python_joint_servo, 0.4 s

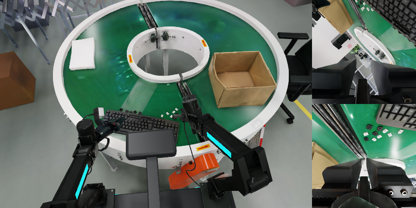R joints 20 78 47 -18 14 17, 353 -179 138, 67 -2 -75, 6 100 2, 9. L joints 2 59 27 9 40 -34, 311 149 200, 73 -62 -31, 25 65 -72, 25. Camera -143 -8 961, 57 -1 -82, -6 -100 -3
right.servo_j([0.348, 1.354, 0.817, -0.319, 0.247, 0.297])
right.gripper.move(0.009)
left.servo_j([0.034, 1.036, 0.473, 0.151, 0.696, -0.598])
left.gripper.move(0.025)

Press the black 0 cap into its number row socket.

right.servo_j([0.324, 2.056, 1.615, -0.980, 0.059, 0.421])
right.gripper.move(0.008)
left.servo_j([-0.032, 1.584, 0.740, 0.547, 1.165, -1.150])
left.gripper.move(0.024)
